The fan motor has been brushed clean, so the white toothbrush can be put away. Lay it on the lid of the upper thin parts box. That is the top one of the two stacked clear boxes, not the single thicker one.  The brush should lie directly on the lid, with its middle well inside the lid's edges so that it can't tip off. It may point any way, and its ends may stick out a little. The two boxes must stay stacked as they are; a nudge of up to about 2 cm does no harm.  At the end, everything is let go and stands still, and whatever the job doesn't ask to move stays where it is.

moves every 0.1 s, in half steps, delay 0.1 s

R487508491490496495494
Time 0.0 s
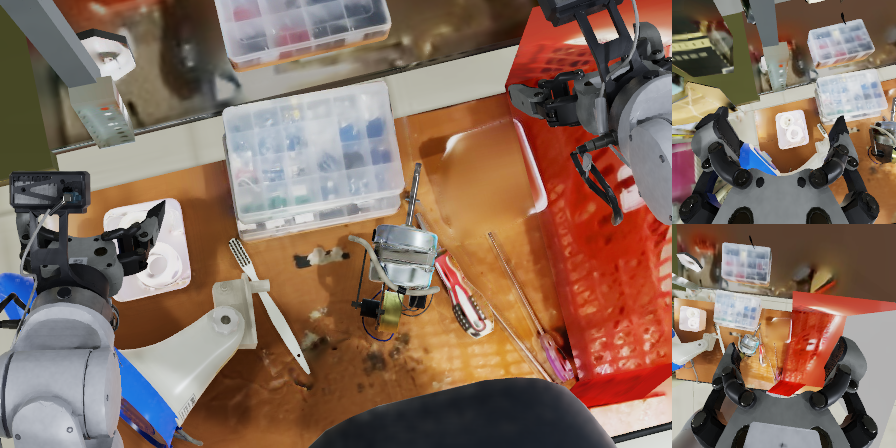C580 R552736329478581554593501536121e631709262 L437769305497561579600502503121e450761182

R471516482481494490495
R454520476473492486490
R446522472469490486492e455426557
R452520474469488482488
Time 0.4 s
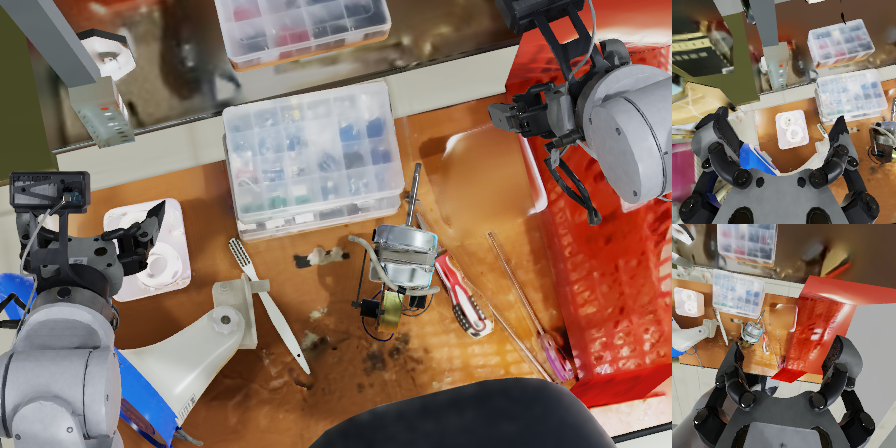C580 R546741324482591538592501540112e625706269 L437769305497561579600502503121e450761182

R454518478471490482492
R452522476471488482489
R452526476469488482492
R452528476475492484488
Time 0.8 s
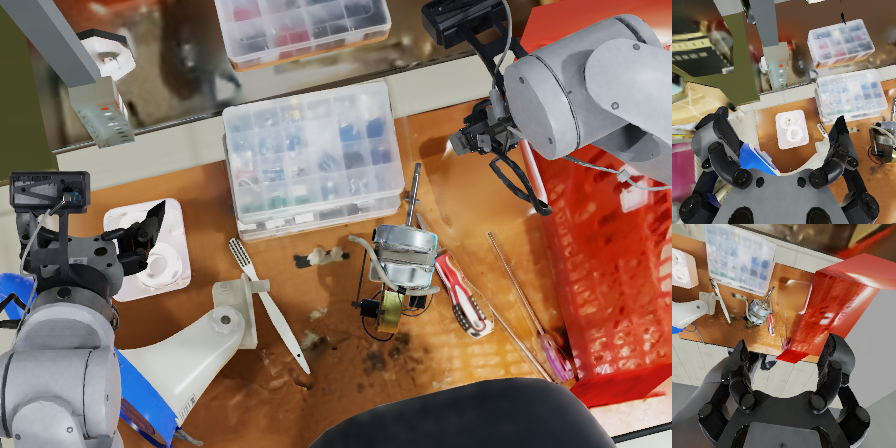C580 R536747317493599511587501548097e612692279 L437769305497561579600502503121e450761182

R450530476483494487492
R446534470491496493488
R446538470496498498491
R447542466498498500487e459492513
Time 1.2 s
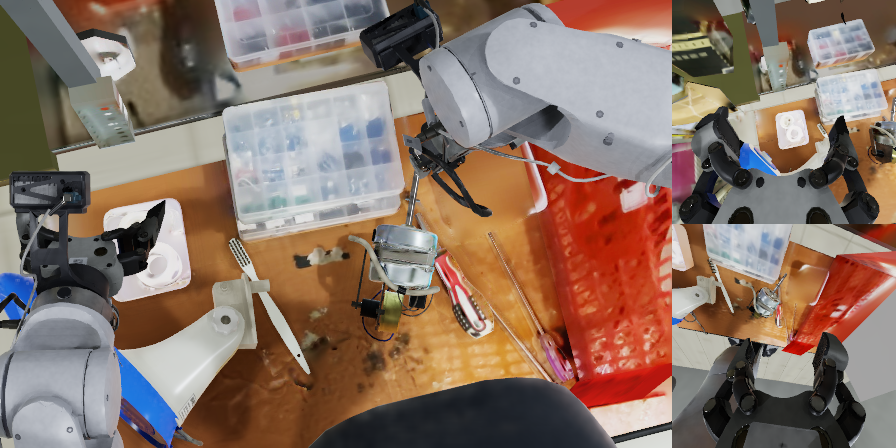C580 R525754312498600504586500550083e600688284 L437769305497561579600502503121e450761182

R447544466500498500491e455488512
R452540470502498496487
R449542466500498498491
R449546466498498500487
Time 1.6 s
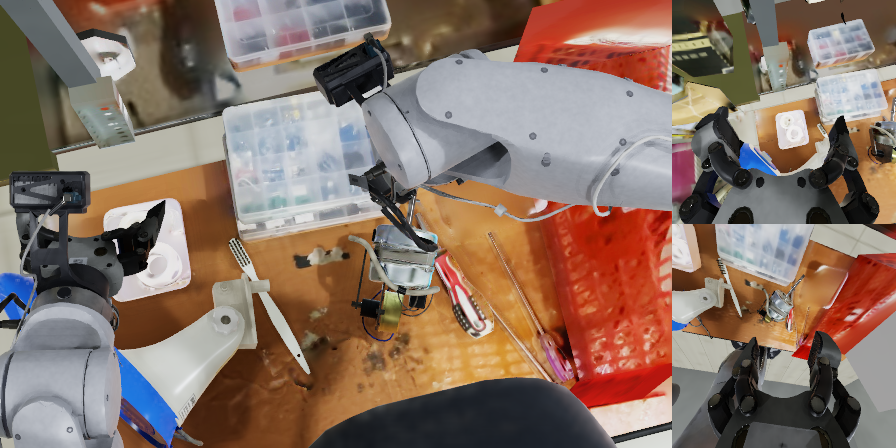C580 R515762306498600504586499550067e591689286 L437769305497561579600502503121e450761182

R449546466498498500491e451510508
R449546466500498500487e447506506
R452546470500498498491
R452548468500500500488
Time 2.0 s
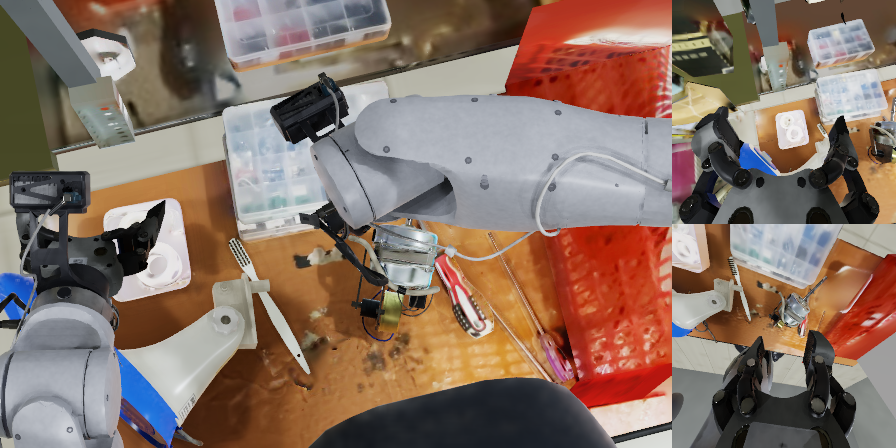C580 R506770300498600504586500551054e583692288 L437769305497561579600502503121e450761182

R452552468500500500492
R453552466498498500487
R452552468498498500491
R456554470500498498487
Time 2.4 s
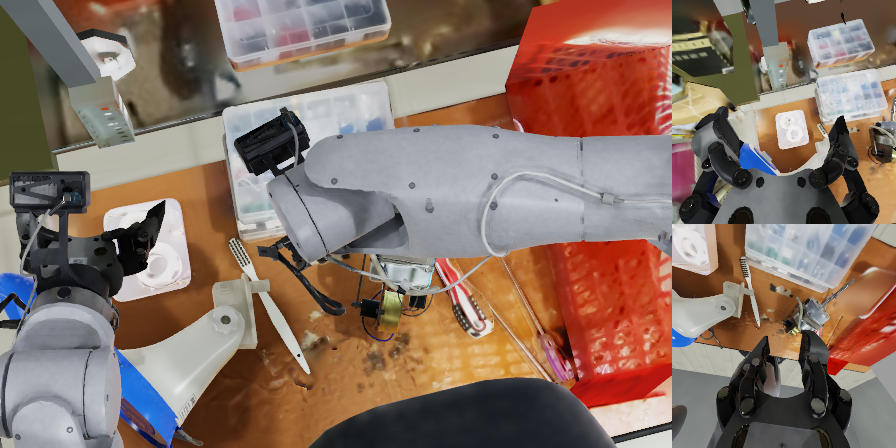C580 R495781294497600503586501551038e572698288 L437769305497561579600502503121e450761182

R456554470500500498492
R458556473500500498495
R460558475
R477536480
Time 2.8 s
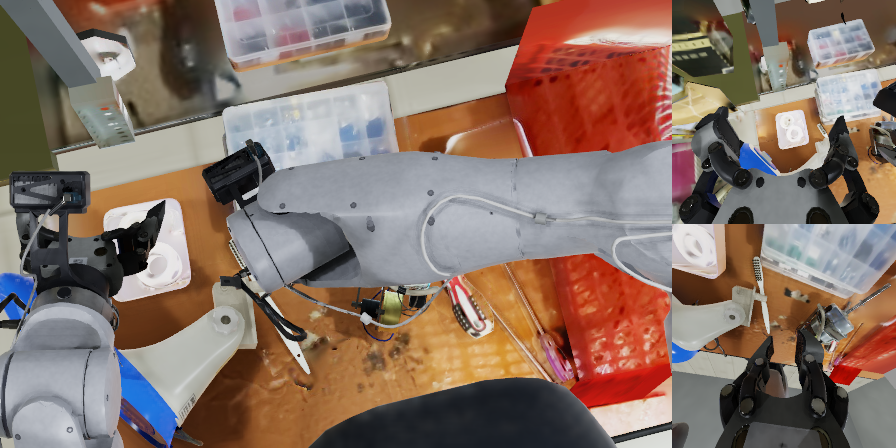C580 R487792289498600504586500551030e562702286 L437769305497561579600502503121e450761182

R481532482
R479536488
R479540484
R487524489e479500492
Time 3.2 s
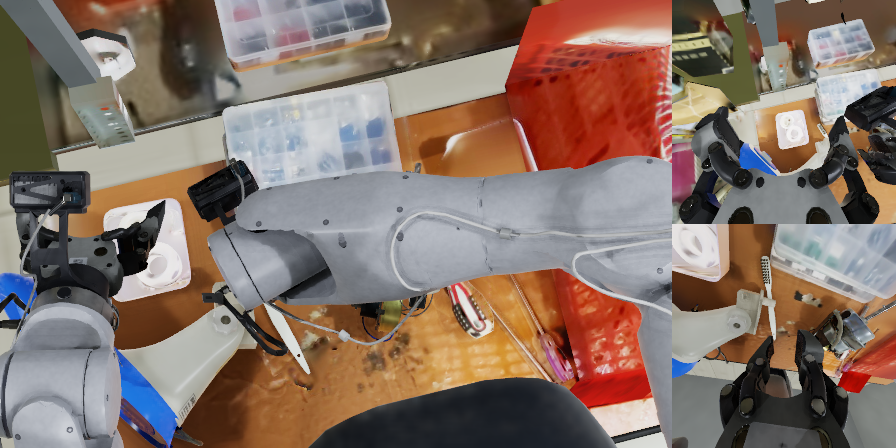C580 R484798287498600504586500551030e558706285 L437769305497561579600502503121e450761182

R491520493e480494494
R492520499
R492520497
R492518493
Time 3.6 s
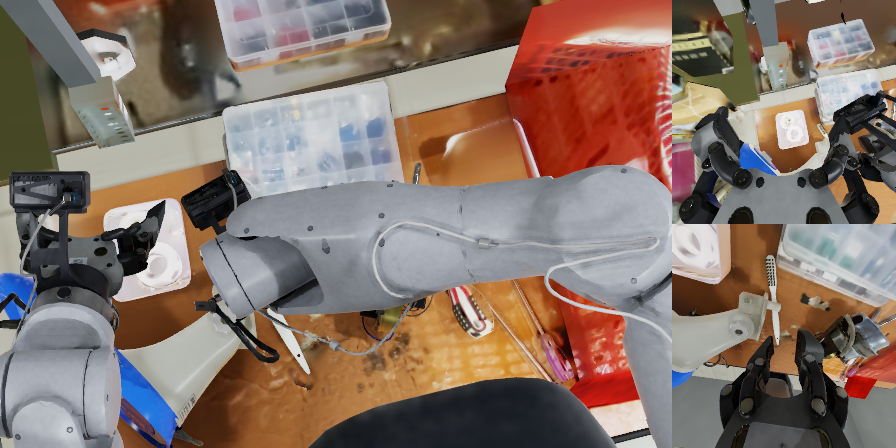C580 R482802285498600504586500551030e554707283 L437769305497561579600502503121e450761182

R492514495
R494512496e484490497
R494512496e484486497
R496510502
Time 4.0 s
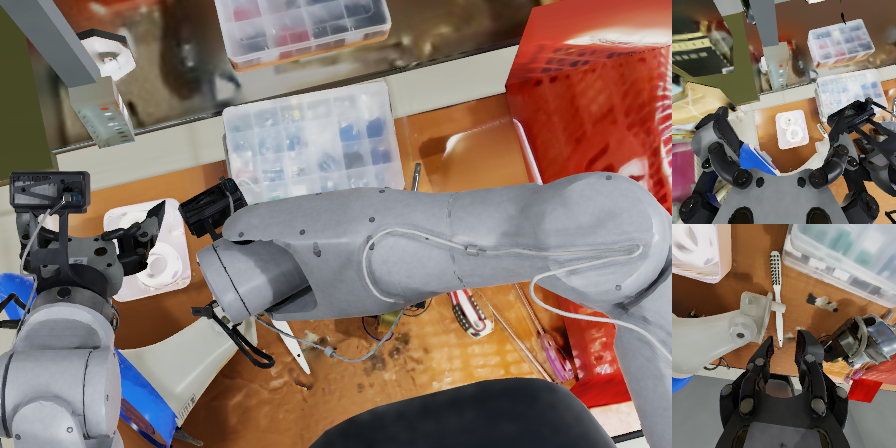C580 R481805284498600503586500551030e552708282 L437769305497561579600502503121e450761182

R496510502
R496506500
R498504498
Re494490500
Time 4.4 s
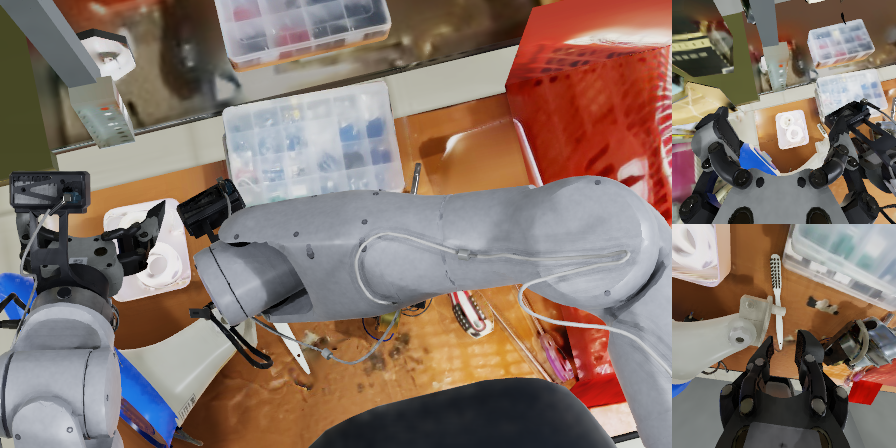C580 R480806284499600503586499551030e550707282 L437769305497561579600502503121e450761182

Re494490500
R500498504
hold
hold
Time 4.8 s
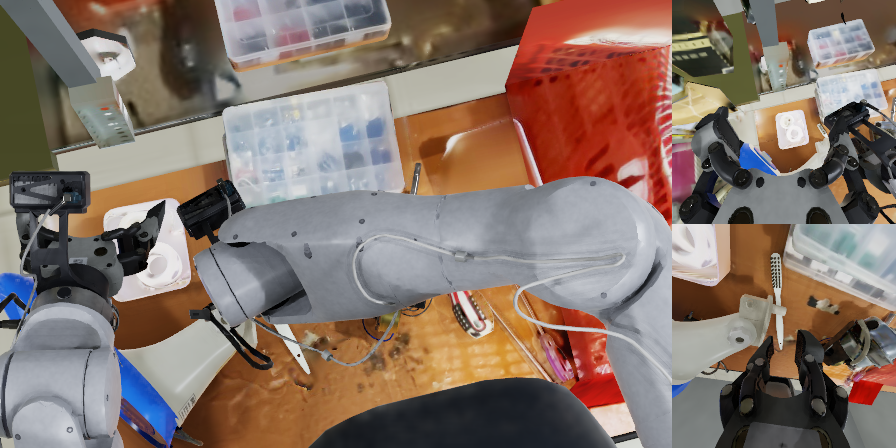C580 R480806284499600503586500551030e550707282 L437769305497561579600502503121e450761182

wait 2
R510508475
R520516447496500500500
R528530430492500497500
R527538440494500498500e506520498
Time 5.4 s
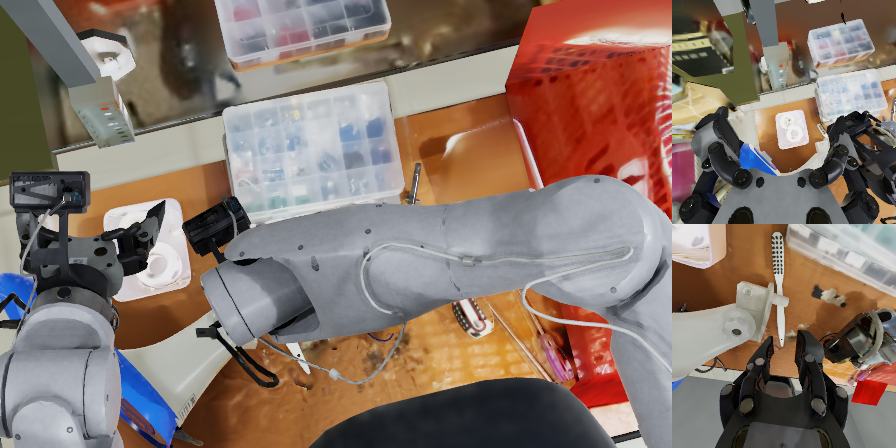C580 R483809277499600503586499551030e551709282 L437769305497561579600502503121e450761182

R518554455e493522491
R512564473
R507554485
R505538490
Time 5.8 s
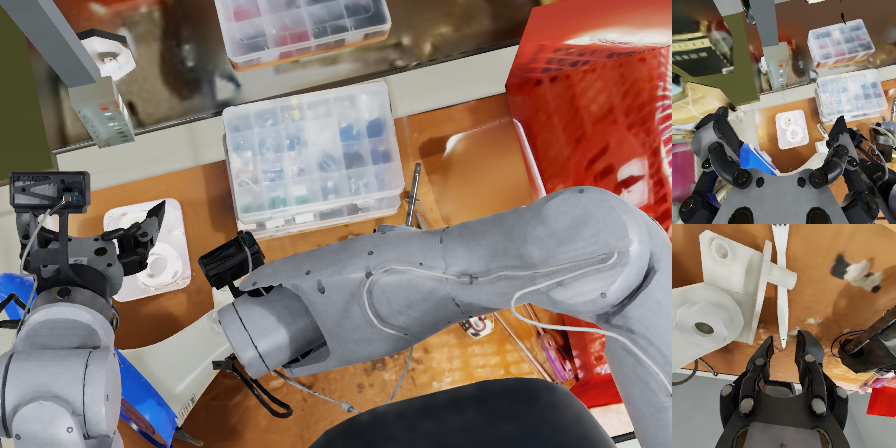C580 R485819271499600501586500551030e551713281 L437769305497561579600502503121e450761182

R500524498e483498493
R500516498e480492494
R502506504500498498469
R500502504500500498469
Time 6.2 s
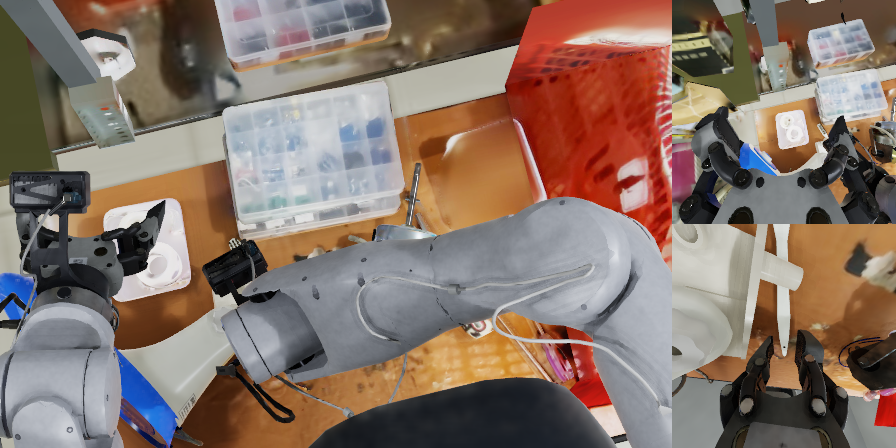C580 R486823270500600500586500551018e548714279 L437769305497561579600502503121e450761182

R500500504500500500482
R500500500500500500489
R502500500500500500489
R502500500500500500489
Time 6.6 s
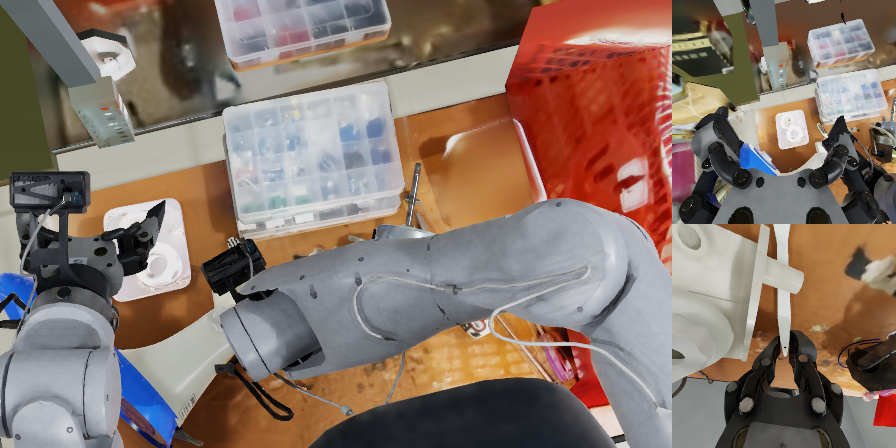C580 R485823270500600500586500551011e548714279 L437769305497561579600502503121e450761182

R511498489
R520496479
R526498482
R529498490
R536498501e513474513
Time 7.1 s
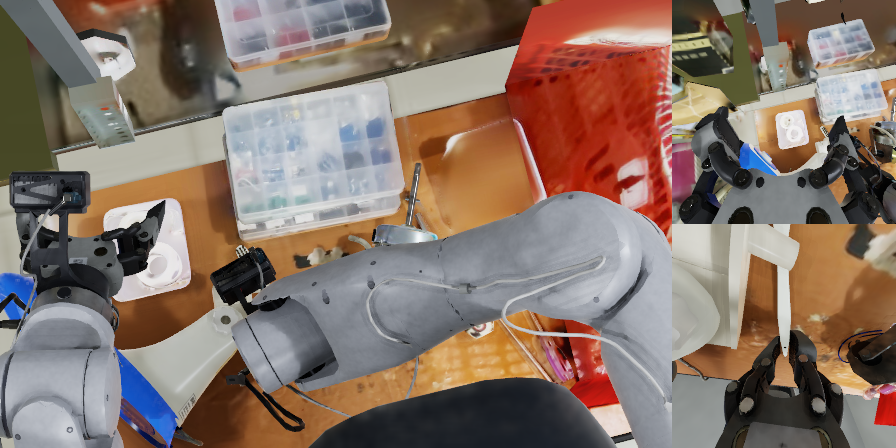C580 R489823268500600501586500551011e551713281 L437769305497561579600502503121e450761182

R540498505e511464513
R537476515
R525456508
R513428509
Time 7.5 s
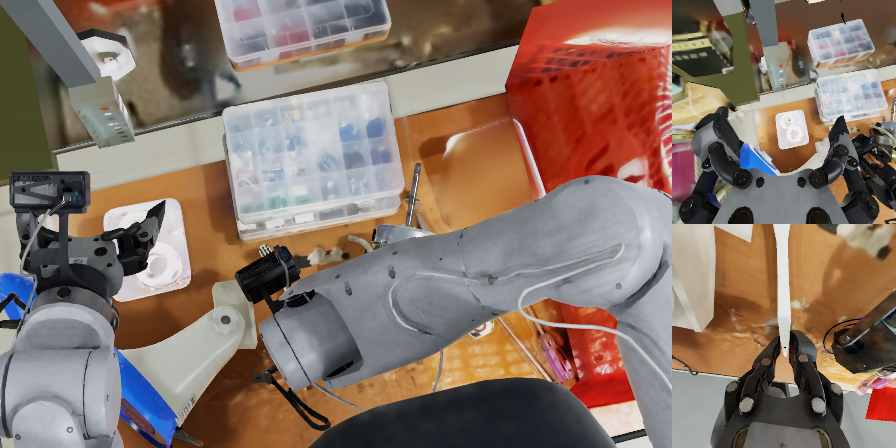C580 R496819268500600500586500551011e554706283 L437769305497561579600502503121e450761182

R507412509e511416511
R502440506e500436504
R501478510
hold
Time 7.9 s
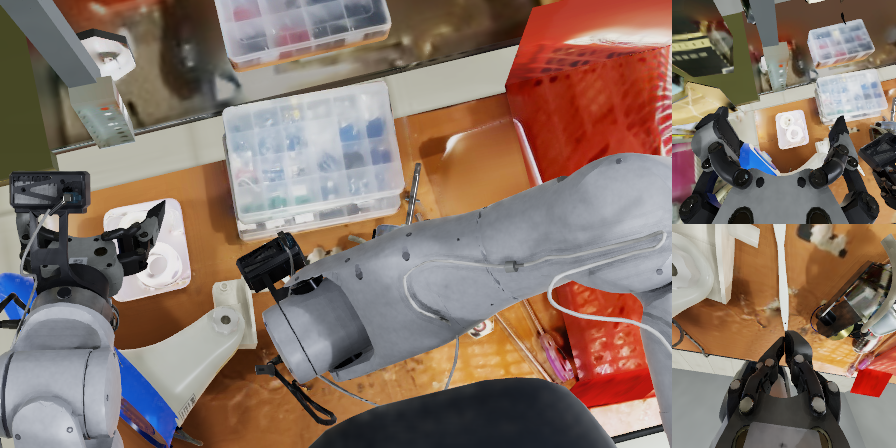C580 R497808269500600500586500551000e557696285 L437769305497561579600502503121e450761182

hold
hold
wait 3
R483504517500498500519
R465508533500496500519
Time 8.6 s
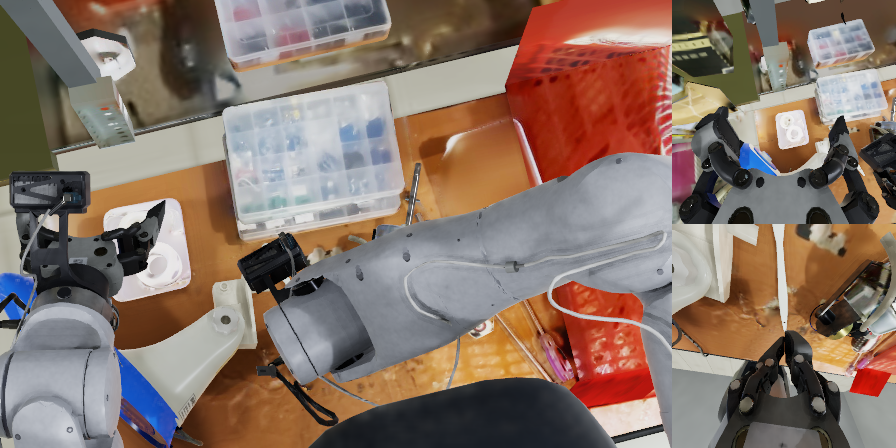C580 R496808269500600499586501552003e555696285 L437769305497561579600502503121e450761182

R458520551504496500523
R466528547502496500512e449504480
R480524528500498498507e461502483
R492526521
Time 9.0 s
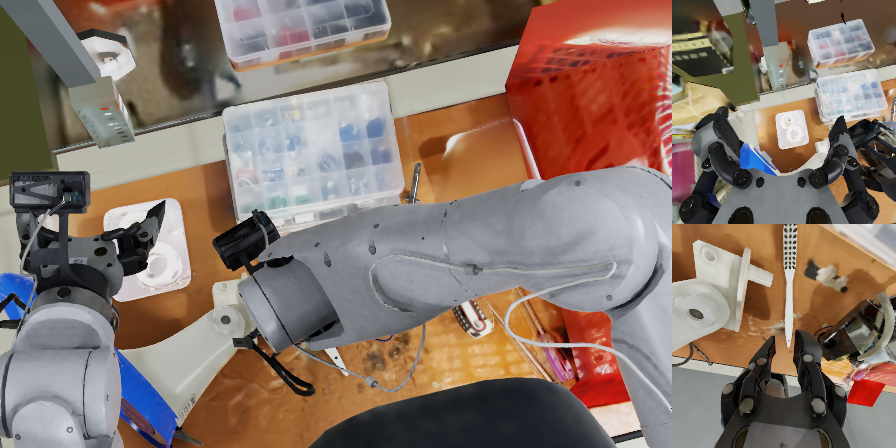C580 R490812277500600499584501554026e549697282 L437769305497561579600502503121e450761182

R493530513
R499532510
R497526508
R498516504
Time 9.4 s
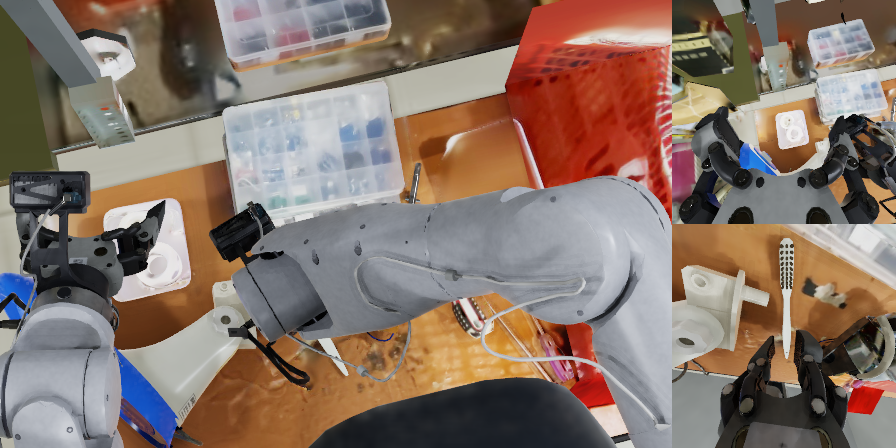C580 R489817280500600500584500554027e545700281 L437769305497561579600502503121e450761182

R500514502
R500514500
R502516500
R500514500
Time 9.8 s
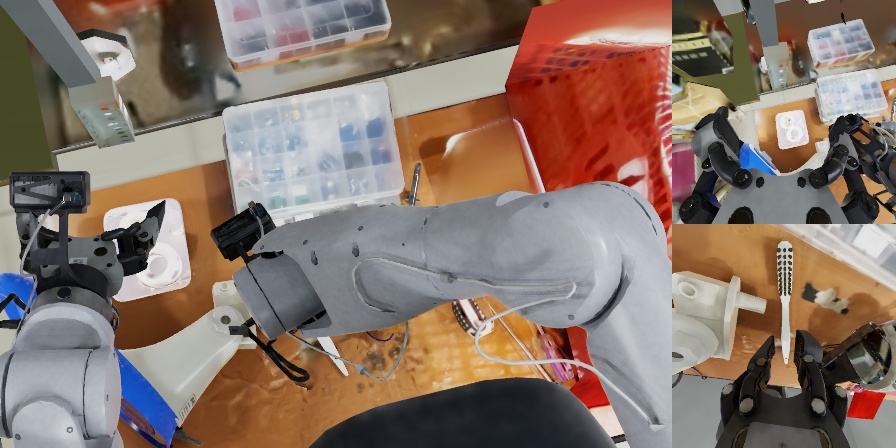C580 R489819280500600500584500554027e545702280 L437769305497561579600502503121e450761182

R500512502
R500512502e506516500
R500512500e508518501
R500508498
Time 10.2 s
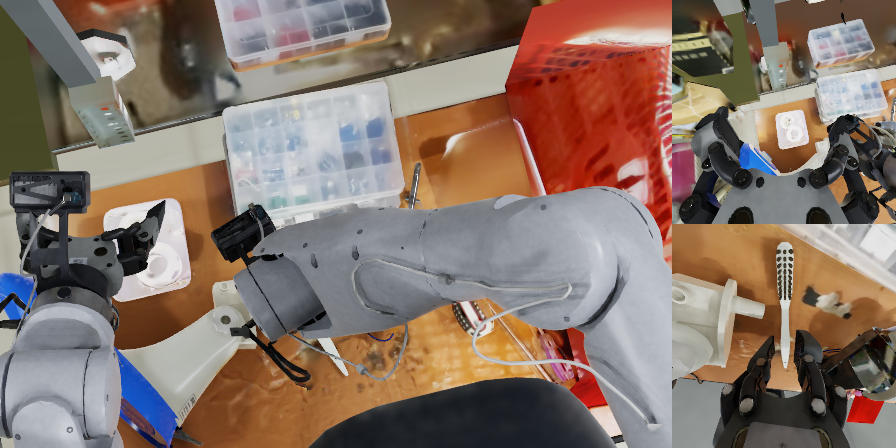C580 R489822280500600500584500555027e545704280 L437769305497561579600502503121e450761182

hold
hold
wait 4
R500502502
R502506502
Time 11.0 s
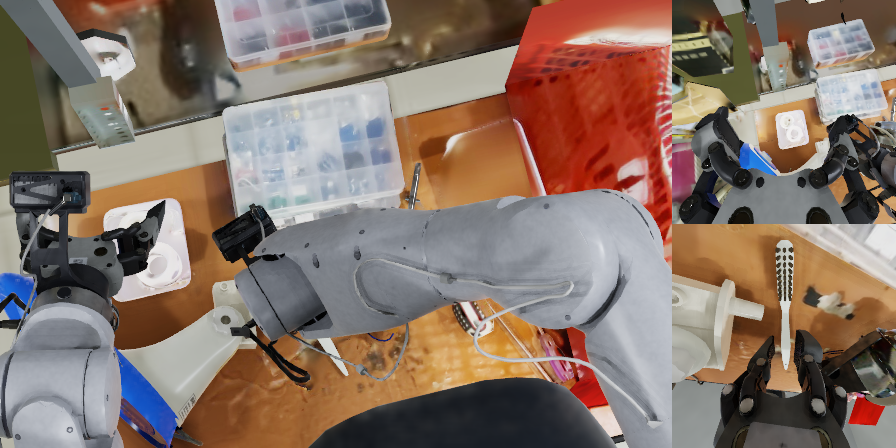C580 R489823280500600500584500554027e545705280 L437769305497561579600502503121e450761182

R502506500
R502506498
R500504500502500500472
R500502502502500500472
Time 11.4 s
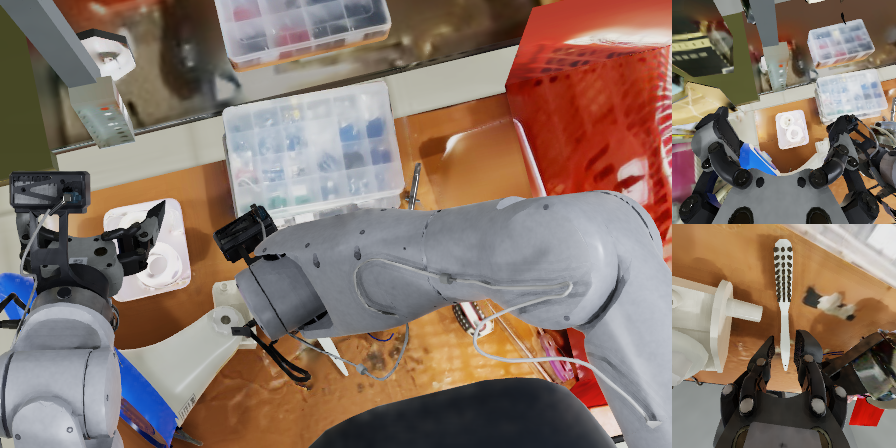C580 R489823280500600500584500554016e545706280 L437769305497561579600502503121e450761182

R502502500500498500484
R502502498500498500487
R502502500500500500487
R502502500500500500487
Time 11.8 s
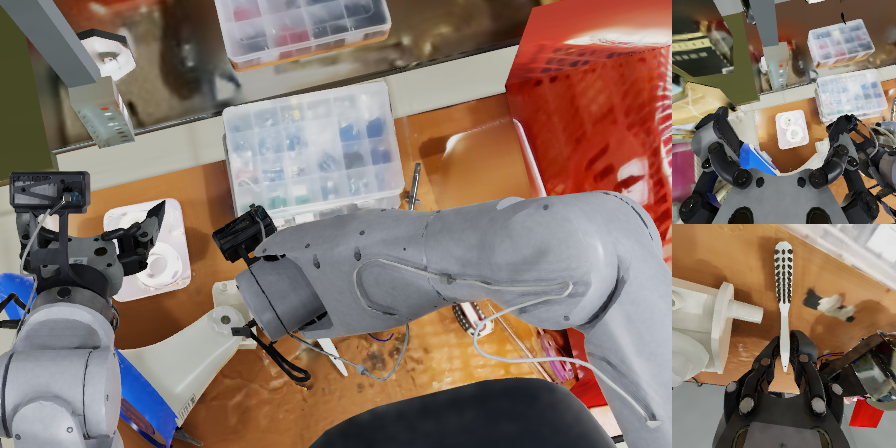C580 R489823280500600500584500554013e545706280 L437769305497561579600502503121e450761182

R502488498
R504474496
R500454496
R498442498
R498434502
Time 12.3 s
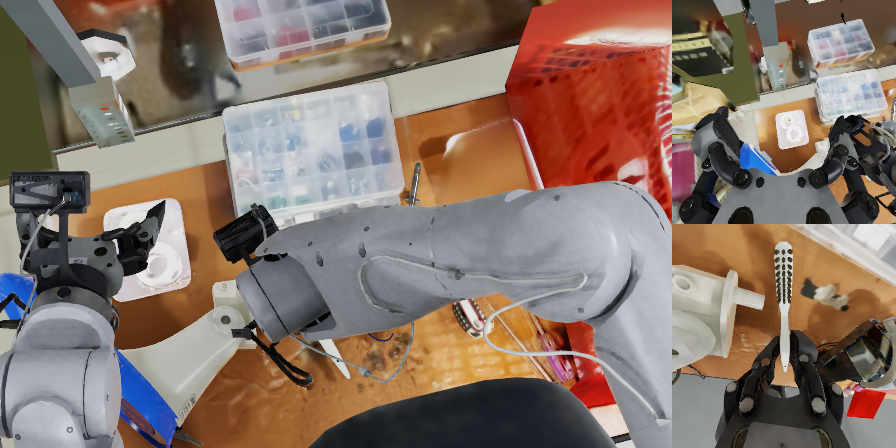C580 R490817279500600500584500554013e547702281 L437769305497561579600502503121e450761182

R500434504
R500460504
R500484502
hold
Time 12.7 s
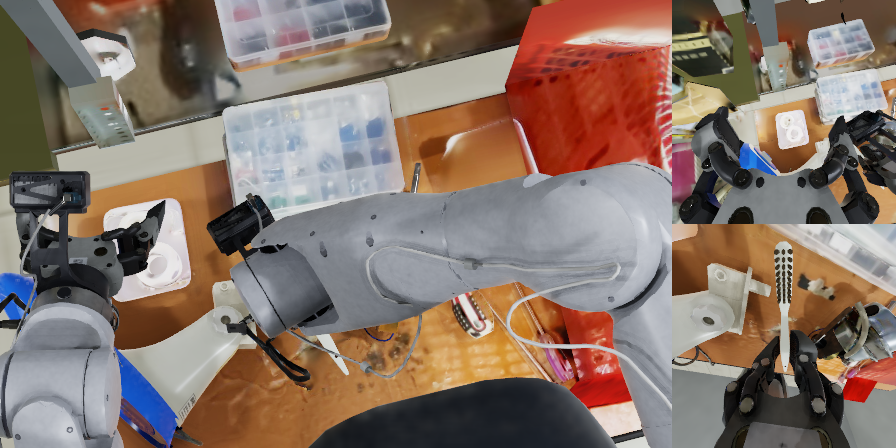C580 R489808280500600500584500554013e549694282 L437769305497561579600502503121e450761182

hold
hold
R501484510500494500490
R500470522500488500490
R503464544502476500490
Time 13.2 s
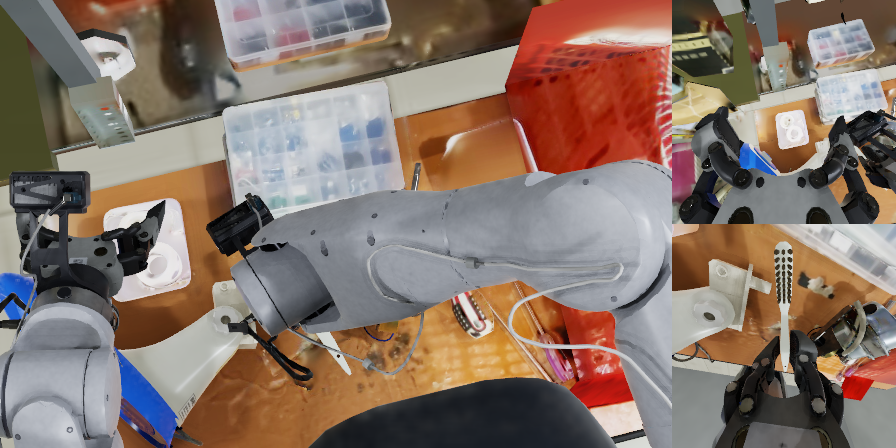C580 R490806281500600499583500556013e549692282 L437769305497561579600502503121e450761182

R504464556502468500490
R505468567504468498490
R503474568504468498490
R502482570502468500490e504500502
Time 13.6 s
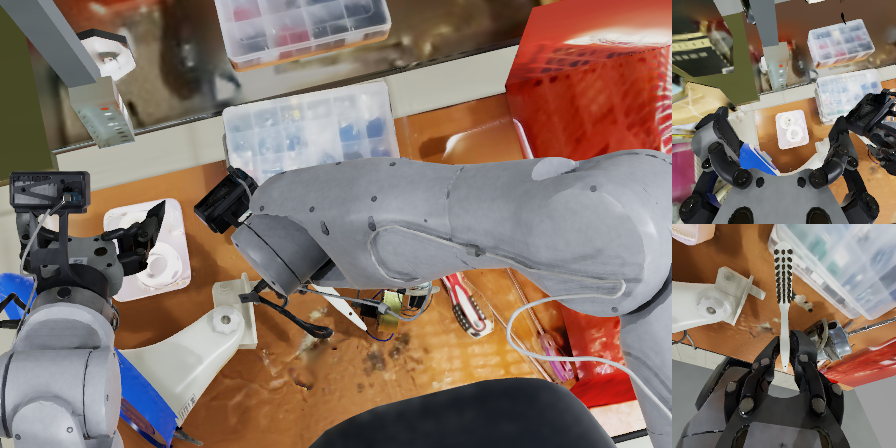C580 R490799292500600499565501576013e549686282 L437769305497561579600502503121e450761182

R502488572502468500490e508512505
R505498569500470500490
R505502567502470500490
R505510567502468500490
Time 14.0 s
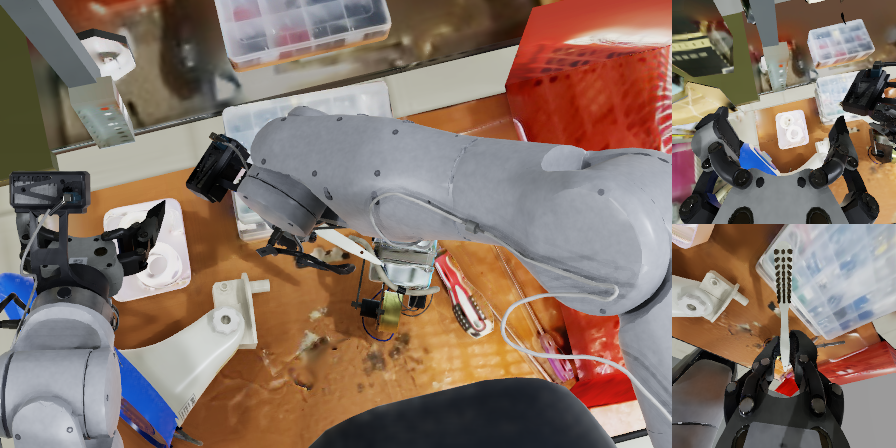C580 R491797305500600500548500588013e549687282 L437769305497561579600502503121e450761182

R503514564500468500490
R503524562502468500490e492554499
R503528560502468500490e490564495
R500522528498484500490
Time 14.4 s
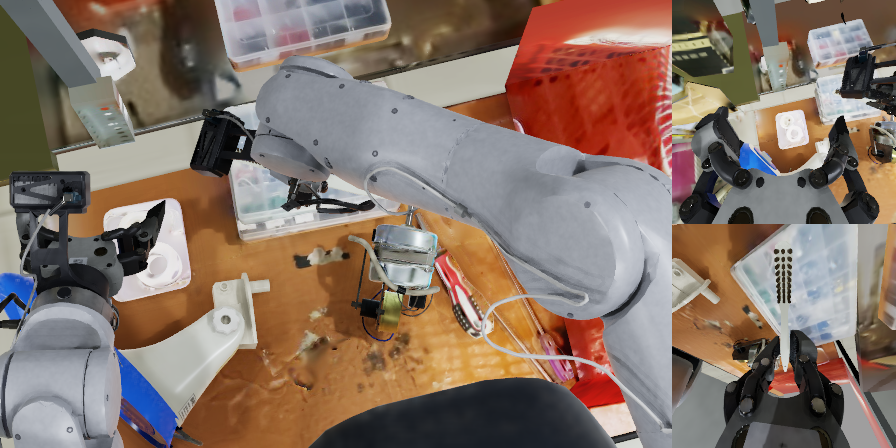C580 R492801319500600500521500598013e546695281 L437769305497561579600502503121e450761182

R500524524500488500490
R498530524500478500490
R502530528500480500490
R499518514500490500490
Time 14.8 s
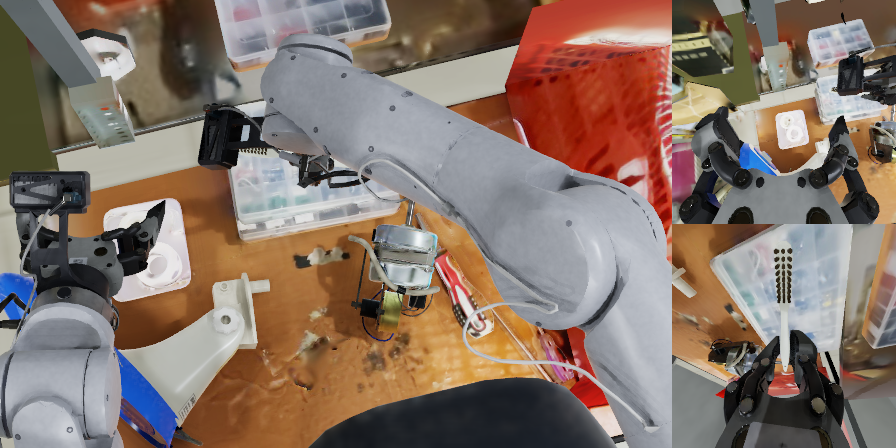C580 R492805324500600500511500599013e544703280 L437769305497561579600502503121e450761182

R497518508
R497520508500496500490
R500522506
R498518504500496500490
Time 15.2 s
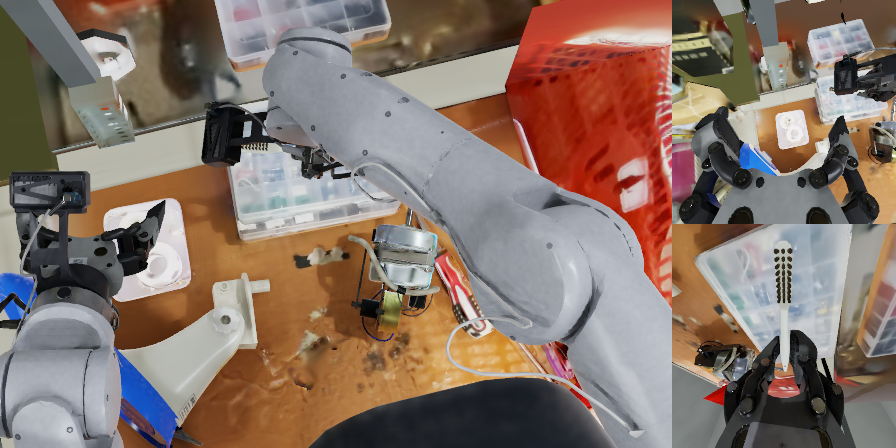C580 R492808327499600500507500600013e542709277 L437769305497561579600502503121e450761182

R498514502
R498512504
R500512504
R498514502502498500490
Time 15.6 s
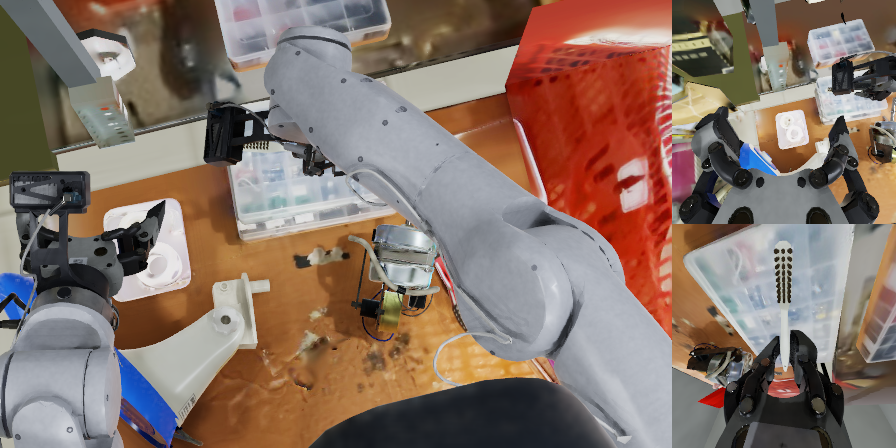C580 R492811328499600500506500600013e539715274 L437769305497561579600502503121e450761182

R498512500
R498506500e487526481
Re489520483
R494502496e491514487
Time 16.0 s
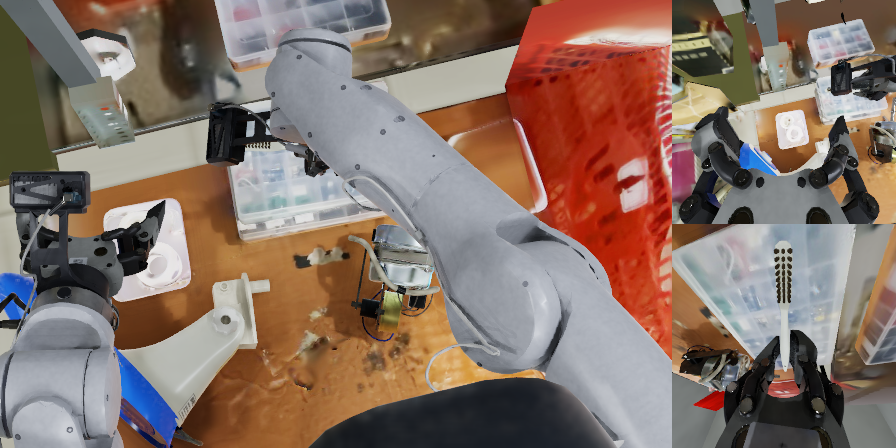C580 R493812329500600501505499600013e538718272 L437769305497561579600502503121e450761182

R496502496e493510491
R496500498e495508492
R498500498e495508492
R496500496
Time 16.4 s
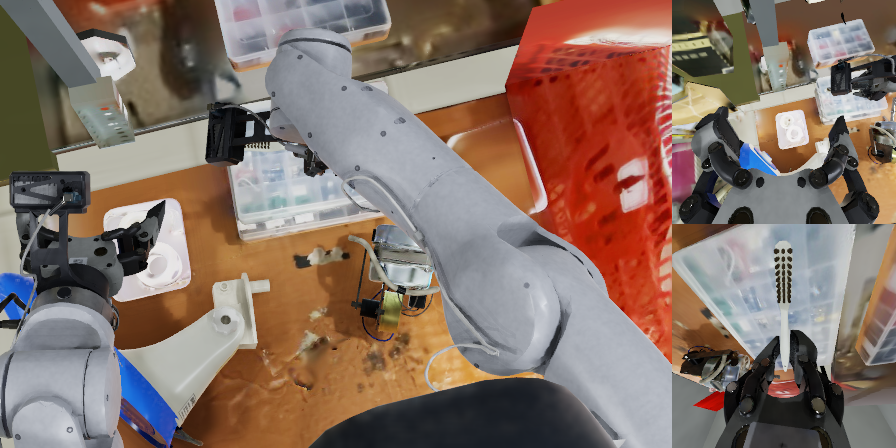C580 R492812329499600501505499600013e538719271 L437769305497561579600502503121e450761182

R498502496e494506494
Re495508492
Re493510491
Re493510489
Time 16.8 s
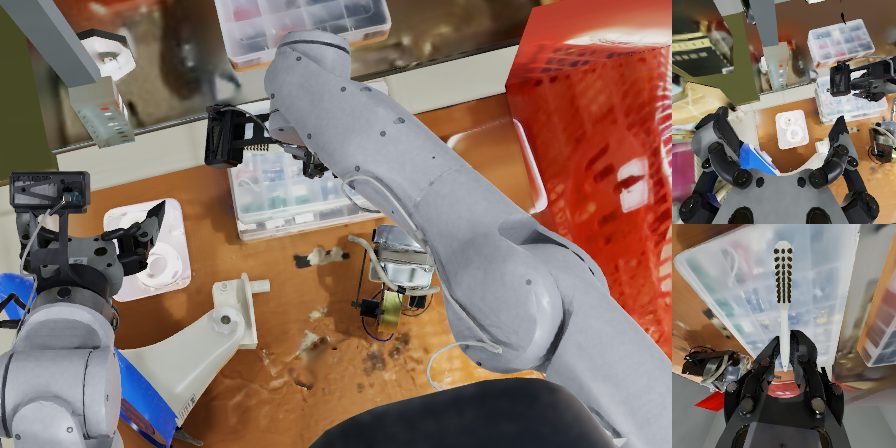C580 R492812328499600500505500600013e538719272 L437769305497561579600502503121e450761182

Re493510489
Re491510489
R498500500500498500531e491510487
R500500500500498498531e491510487
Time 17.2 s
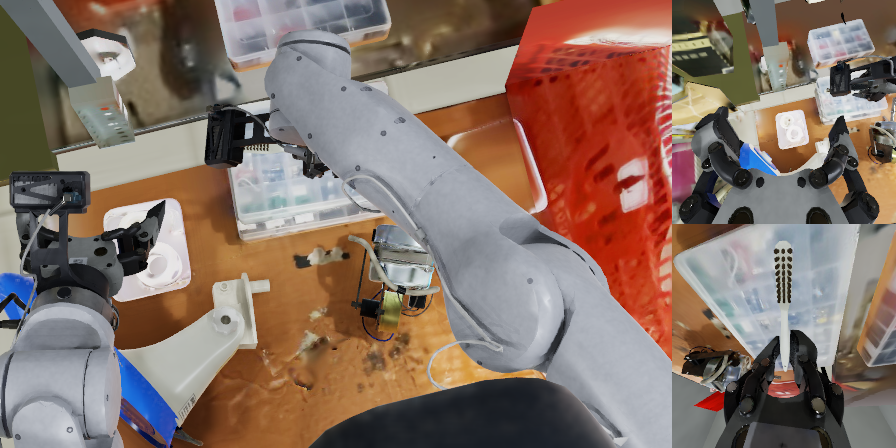C580 R492812328500600500504500600017e538719271 L437769305497561579600502503121e450761182

R498500500500500500525e491510489
R496500498500500500507
hold
hold
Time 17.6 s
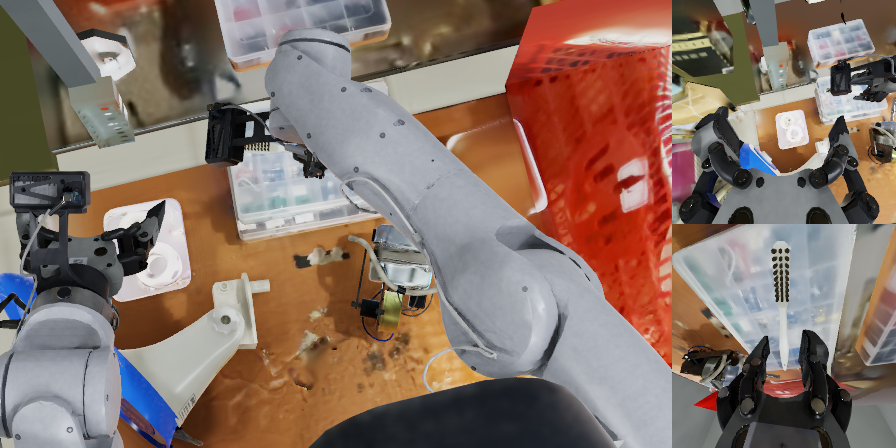C580 R492812328500600501505499600042e537719271 L437769305497561579600502503121e450761182

hold
R498480498
R498458498
R504422498
R506402496
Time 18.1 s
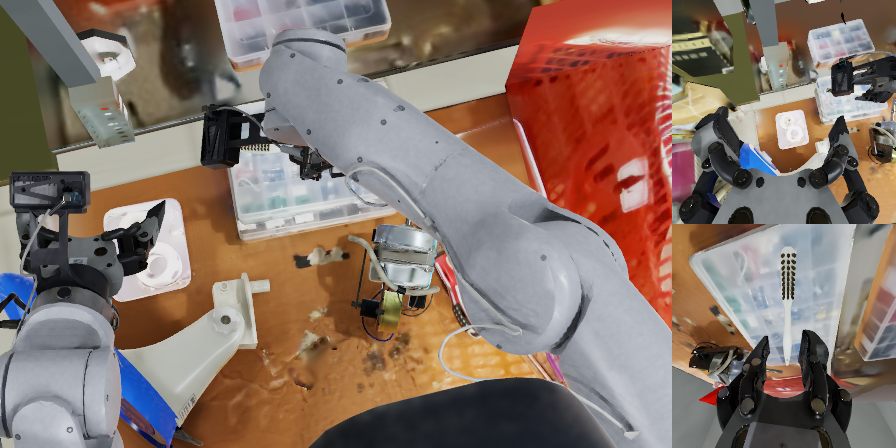C580 R492807327500600500505500600042e542710276 L437769305497561579600502503121e450761182

R508398479
R509406465e562414529
R506444474e543458517
R497478492
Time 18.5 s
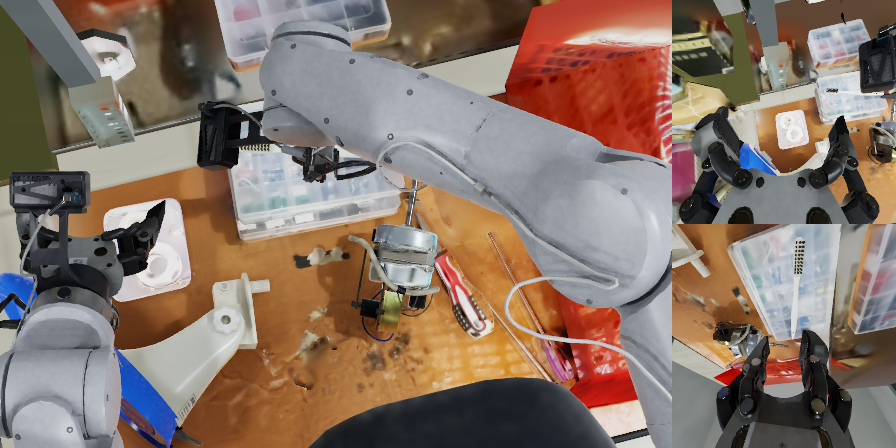C580 R493790322501600501504499600042e551693283 L437769305497561579600502503121e450761182

hold
hold
hold
hold
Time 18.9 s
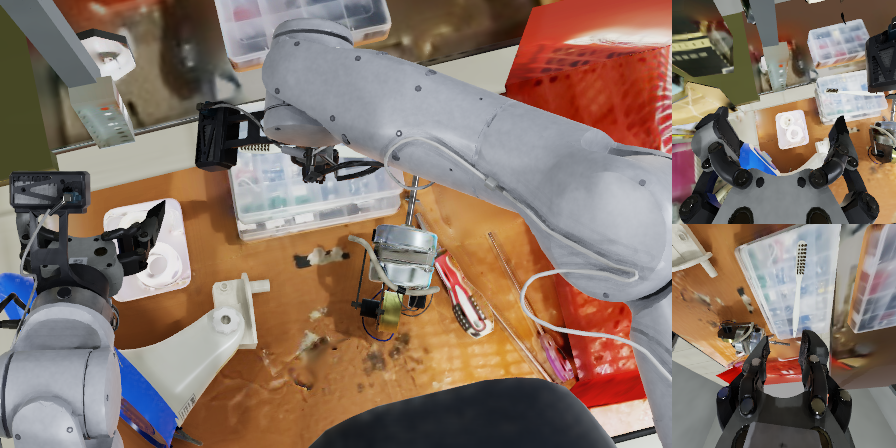C580 R493789322500600501504499600042e553692284 L437769305497561579600502503121e450761182

hold
hold
hold
hold
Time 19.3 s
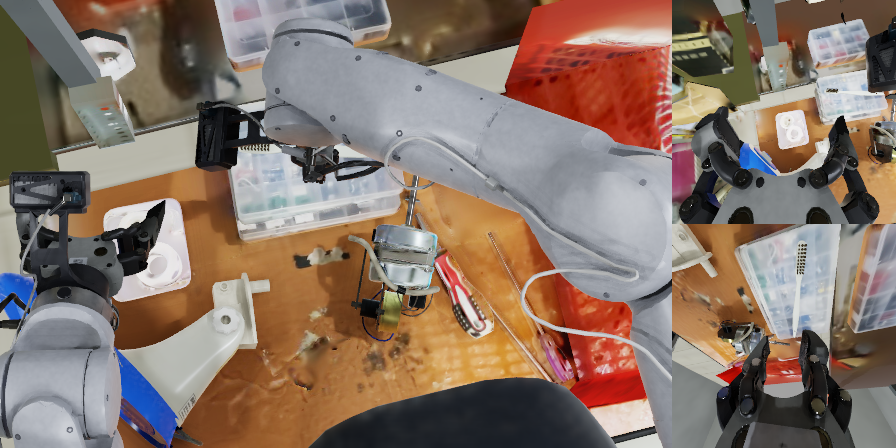C580 R493789322500600501504499600042e553692284 L437769305497561579600502503121e450761182

hold
hold
hold
hold
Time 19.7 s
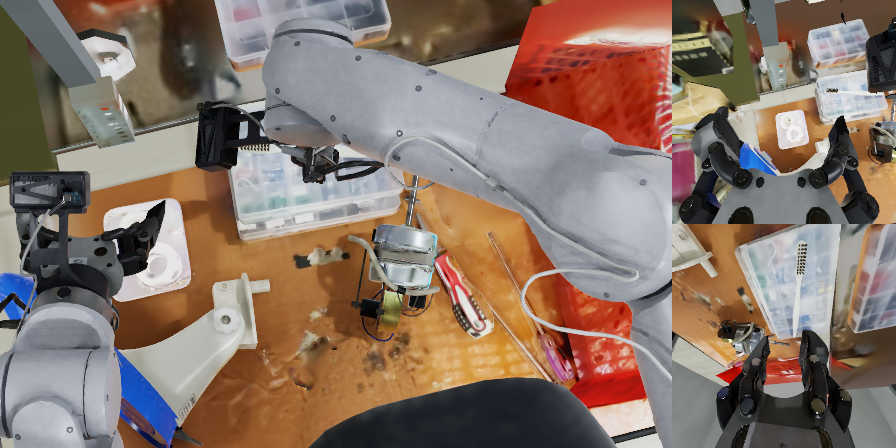C580 R493789322500600501504499600042e553692284 L437769305497561579600502503121e450761182

hold
hold
hold
hold
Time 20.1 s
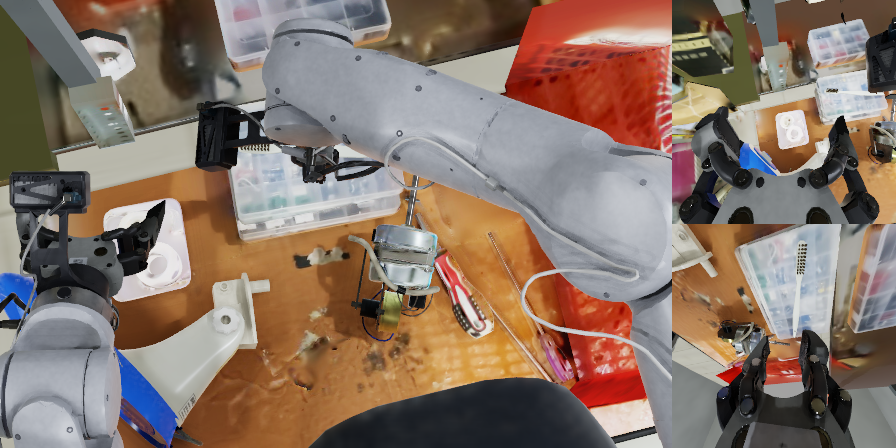C580 R493789322500600501504499600042e553692284 L437769305497561579600502503121e450761182

done
